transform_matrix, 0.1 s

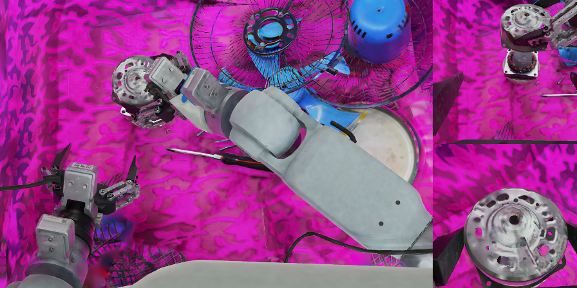R 410 178 169, 37 69 -62, 88 -48 -1, 93. L 279 216 226, 81 -10 -58, -14 -99 -1, 101. Camera 110 33 1202, 19 1 -98, 4 -100 0
right matrix: 0.304 0.879 0.368 0.410 0.539 -0.477 0.695 0.178 0.786 -0.013 -0.618 0.169; gripper: 0.093
left matrix: 0.572 -0.138 0.808 0.279 -0.092 -0.990 -0.104 0.216 0.815 -0.015 -0.579 0.226; gripper: 0.101

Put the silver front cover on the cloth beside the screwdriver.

right matrix: 0.291 0.880 0.375 0.413 0.538 -0.475 0.697 0.179 0.791 -0.001 -0.611 0.186; gripper: 0.074
left matrix: 0.571 -0.138 0.809 0.279 -0.092 -0.990 -0.104 0.216 0.816 -0.014 -0.578 0.226
